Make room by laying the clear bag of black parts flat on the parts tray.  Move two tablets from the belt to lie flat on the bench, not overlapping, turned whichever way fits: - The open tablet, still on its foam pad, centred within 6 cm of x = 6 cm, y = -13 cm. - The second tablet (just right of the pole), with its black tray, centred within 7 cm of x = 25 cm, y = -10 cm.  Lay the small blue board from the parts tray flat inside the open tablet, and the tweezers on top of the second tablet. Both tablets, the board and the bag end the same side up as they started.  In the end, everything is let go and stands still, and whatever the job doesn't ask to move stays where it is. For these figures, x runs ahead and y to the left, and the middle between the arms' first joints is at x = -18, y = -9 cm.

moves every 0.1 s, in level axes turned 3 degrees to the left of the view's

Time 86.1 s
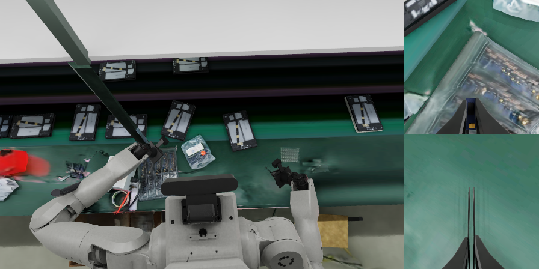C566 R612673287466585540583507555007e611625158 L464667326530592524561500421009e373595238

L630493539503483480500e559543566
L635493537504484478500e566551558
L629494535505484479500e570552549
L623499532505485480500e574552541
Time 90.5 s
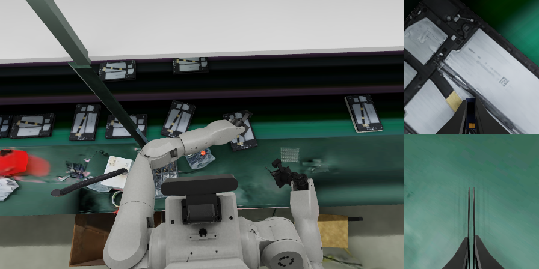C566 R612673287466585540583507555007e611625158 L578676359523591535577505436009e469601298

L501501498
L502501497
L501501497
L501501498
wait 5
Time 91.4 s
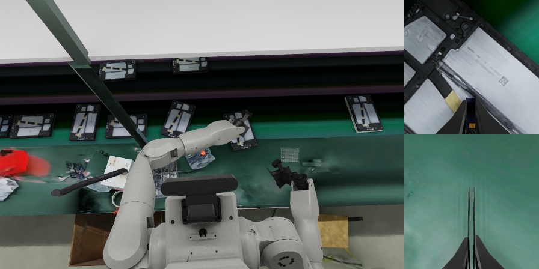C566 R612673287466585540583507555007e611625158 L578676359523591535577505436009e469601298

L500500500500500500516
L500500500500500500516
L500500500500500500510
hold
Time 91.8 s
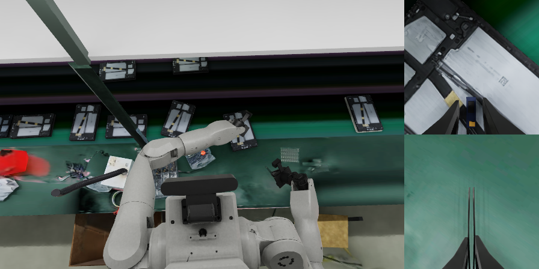C566 R612673287466585540583507555007e611625158 L578676359523591535577505436024e469601298

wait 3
L500491500
L500481500
R494499510501497500493 L489466495501497498500
R487498519501494500493 L477455493504495495500
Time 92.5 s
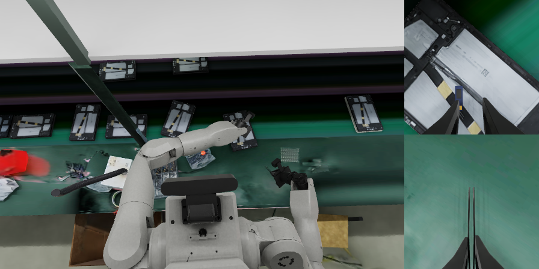C566 R610672288465585540582507557007e612626160 L580667354525590535577503436024e465601298

R474495539502488500493 L449470487510491487495e421502496
R469492554504485500493e521516556 L427492481515488482495e400514478
R466489564505482501493e522517569 L411503470521485479493e387526457
R463488569505480503493e522515579 L401504458526483475500e379535436
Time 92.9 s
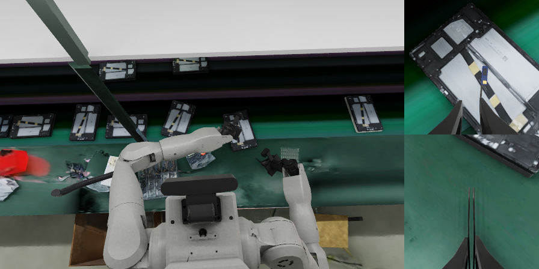C566 R598671304456582535571508570007e618631176 L565661352534579551583500445017e443604295

R458489573504476504493e523511590 L392500450527479475494e379538420
R454487579503473505493e521508603 L381496444528474475500e381539405
R447486585501470506493e516505618 L370495438521467478495e386536396
R447486581499471506493e510502617 L362494433514462481500e407570335
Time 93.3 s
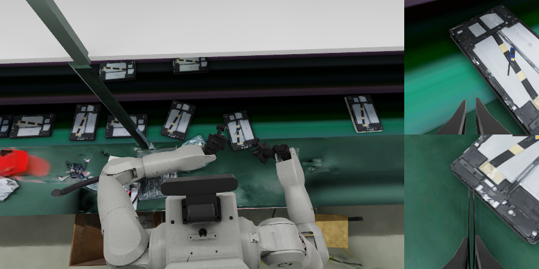C566 R588670318446580527556510582007e622634195 L545662343535564568591495458009e423613280

R449486577498472506493e506499614 L385493442510468485500e430564349
R439485584496470507493e498495629 L376493440501464487500e454578310
R430484591493467507493e488489644 L363493430493460488500e484588268
R417483596491467506493e477483656 L351505429486457489500e499583256
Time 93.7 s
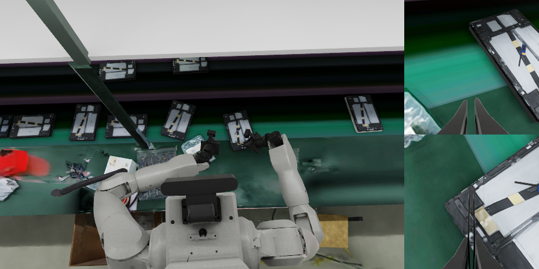C566 R577669330439577516542514590007e622635214 L538660338533561572594488467008e417622264

R406482601489465505493e466476667 L335520426478453490500e516579242
R393480604488466503493e454470672 L332530427475454491492e525571245
R380479608488467500493e441463677 L328537429473454492492e530563252
R365478608490469497493e430459674 L330538433474455494500e534555262
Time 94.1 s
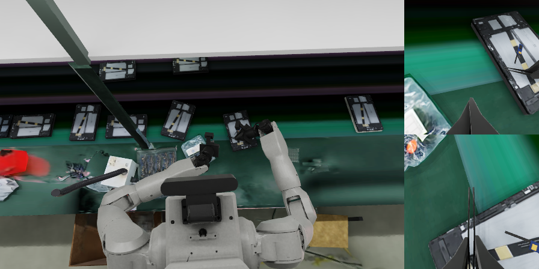C566 R565670341434575504529520593007e618634232 L536659333533561572594481473000e420632250

R354477609492472494493e418454672 L330541438475457496500e536546272
R343476609497475491493e408451665 L332544441476458498500e539539283
R334476609501478488493e398448658 L335545444477460499500e540532295
R325476607505480486493e388446649 L340546447477462500500e541525308
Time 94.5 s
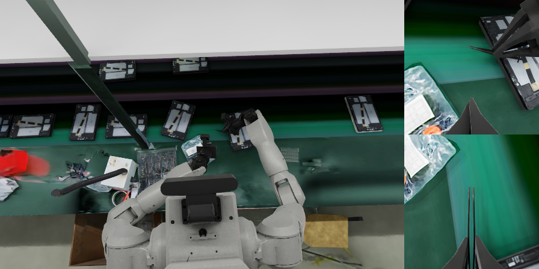C566 R548670354435576496520523595007e608632251 L531657331531563572595476481000e425640233

R318476605509483485493e379444639 L346547449478465501500e542519321
R319480601512485486493e374442627 L354547452480467502500e541513336
R321484596514487487493e370440614 L364546454481470503500e541509351
R335495586514489488493e373439599 L375544456483474504500e540505366
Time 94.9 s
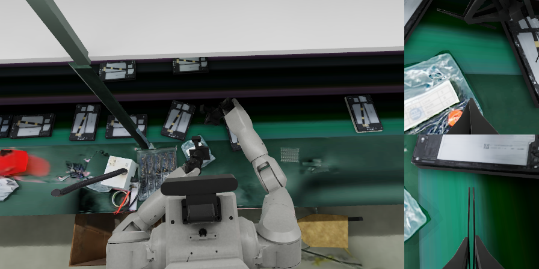C566 R522670370440580495515518597007e590627270 L520659328524566571596473492000e431644215

R352506576512491490493e378438584 L389541459484477504500e538501382
R378512561510493491493e393443568 L404537462486481504500e537499399
R404517548508494493493e409449552 L422533466488485504500e535498416
R431514533506496495493e432460536 L440527471491488503500e531497434
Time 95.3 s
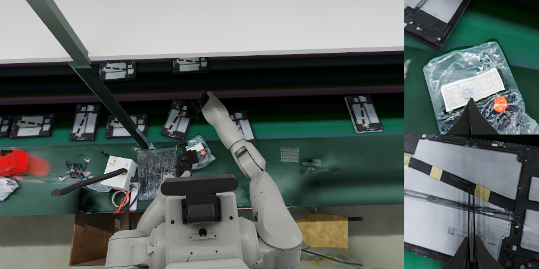C566 R495675384445584497511510599007e568618285 L502665323514572568597475507000e438646197

R455509521505497496493e454472523 L460520477493492502500e527497452
R477501510503498498493e477485511 L479513483495496501500e518498471
R493503499 L497506492
R506506499 L504499500
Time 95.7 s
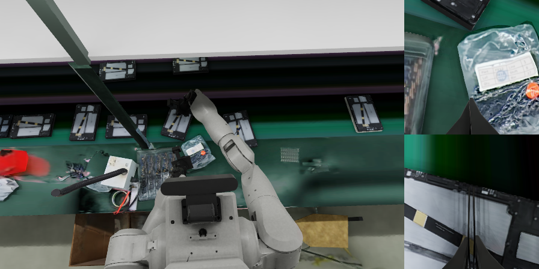C566 R484675388447585499508506600007e557611291 L494670317509576564596477513000e444645185

R508505501 L499497503
R504503500 L498499502
R501502500 L498499501
L498499501
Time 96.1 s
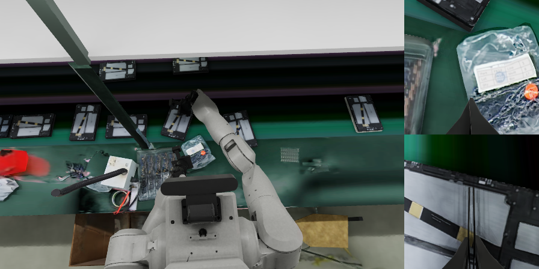C566 R486676388448585499508506599007e558611291 L494669318510576564596477513000e444645186

L498500501
hold
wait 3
R500500500500500500520
R500500500500500500520
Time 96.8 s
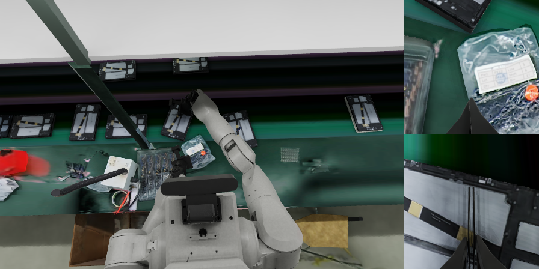C566 R486676388448585499508506599017e558611291 L494669318509576564596477513000e444645186

R500500500500500500517
hold
hold
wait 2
R500492500
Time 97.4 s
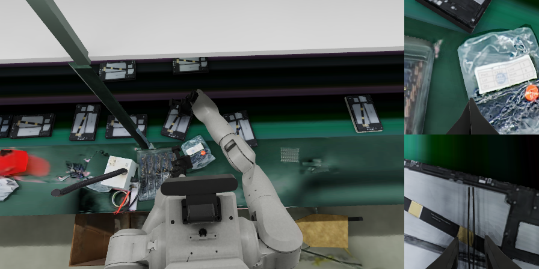C566 R486676388447585499508506599026e559611290 L494669318509576564596477513000e444645186

R500483500
R509471491500497501505
R522465483500495501505
R541480473501492502513
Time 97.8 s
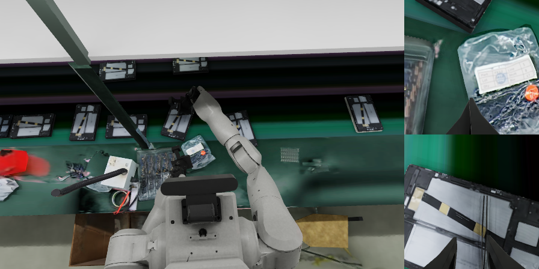C566 R488662383445584496501505600032e567614288 L494669318509576564596477513000e444645186

R536498481501495501511
R542508472499492501506
R546504461499488502511
R550496453500485504511
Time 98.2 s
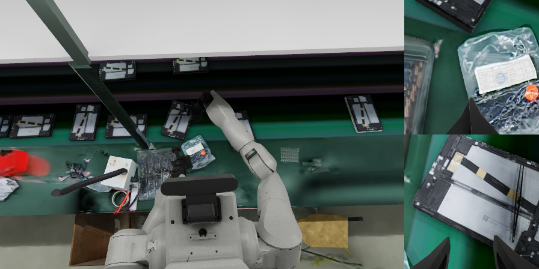C566 R503662370443582488486505599046e585620281 L494669318509576564596477513000e444645186

R559501455500487501516
R563504455500489499511
R558503455501489499516e563498470
R553501454502489500511e562493470
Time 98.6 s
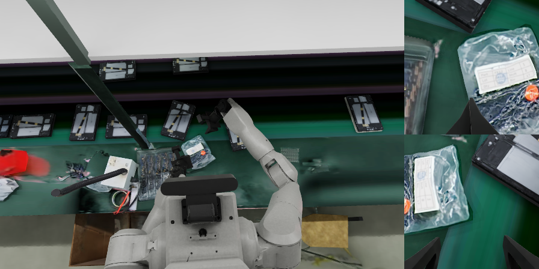C566 R525663353446581479471505596065e606622270 L494669318509576564596477513000e444645186

R539509453502488500515e551494471
R527513452503487501510e541497471
R510518461501490501509
R497516473500494501500
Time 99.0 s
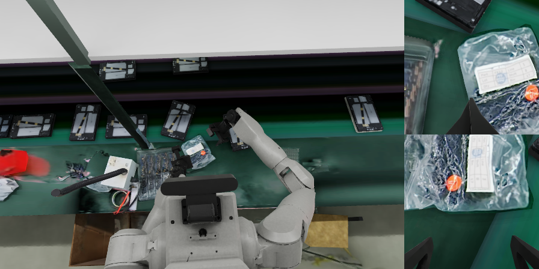C566 R534668338448582474457502590079e620621261 L494669318509576564596477513000e444645186

R493507487501497501500
R496500496e504497500
R500498501e504496502
R501497503
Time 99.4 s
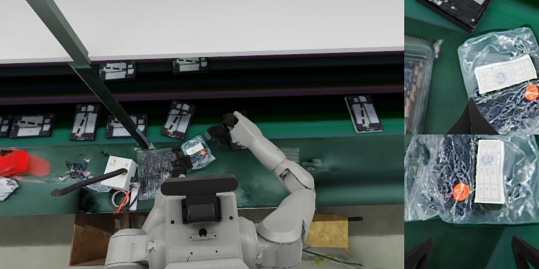C566 R532669335448581473455501589080e620621260 L494669318509576564596477513000e444645186

R501498502
R500498502
hold
hold
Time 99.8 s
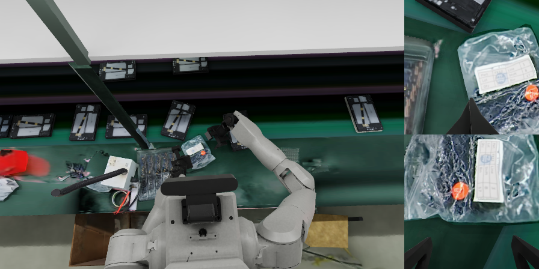C566 R532669335448581473455501589080e621621260 L494669318509576564596477513000e444645186

hold
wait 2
R499505499 L501505499
R498510499 L502511497
R496518497 L502521496
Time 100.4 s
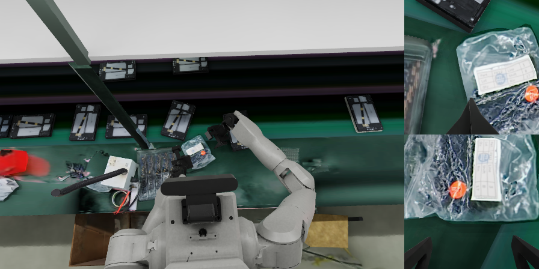C566 R532670336448581474455500589080e620621260 L495671318510575565596475513000e444645185

R494525495 L503527494e508498489
R492525493 L503526495e512499489
R490521492e495503500 L504521496
R489512493e498501501 L509510501
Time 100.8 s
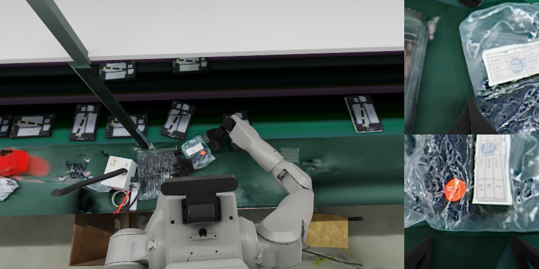C566 R529679333448581473455501589080e619623259 L495680316509576564596477513000e446644183

R490505494 L509501505
R492498499 L507498506e515502501
R493498499 L507498504e516502499
R494494498 L505495501
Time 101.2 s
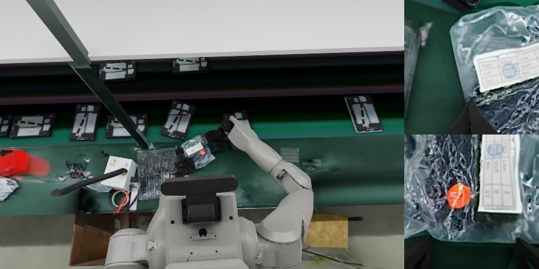C566 R528680332449582473455501589080e618623259 L497680318508576565597478513000e450645184

R495490498 L504491500
R496481498 L503481500
R497474499 L505474500
R497476499 L505476501e518500496
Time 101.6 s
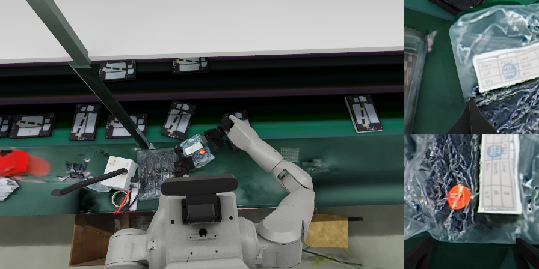C566 R527674332449582473455501589080e619622260 L496675318507576564597479514000e452645183

R498482500 L506482500e518500496
R498491498 L506491499
R498497498e503496503 L505497499
R497499498e502497503 L503499500
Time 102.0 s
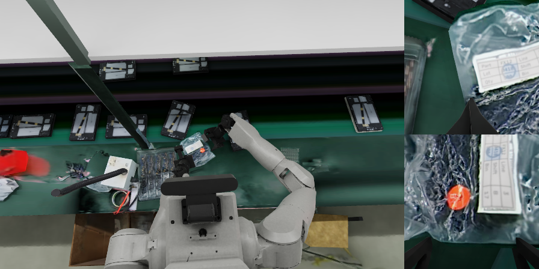C566 R527670333449582474455500589080e621621261 L497670318508576565597478514000e456645183

R498499498 L503499500
R498499498 L503499499
R498499498 L503499499
R498499498 L503499500
R498500498 L503499500
R498500499 L503499500
L502500499
L502500499
L502499500
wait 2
R491500496499502500500 L493500497
R484500492499503500500 L485500495
